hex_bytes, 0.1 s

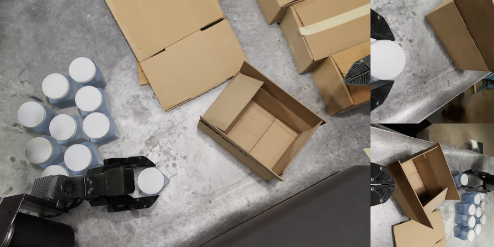R 330 703 213, -65 71 -27, -37 0 93, 0. L -77 866 17, 64 76 8, 12 0 -99, 65. Camera 957, 0 98 17, 100 0 0

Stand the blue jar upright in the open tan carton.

800800800800800800FFF8B77FE77A7FB7FA7FFA6E
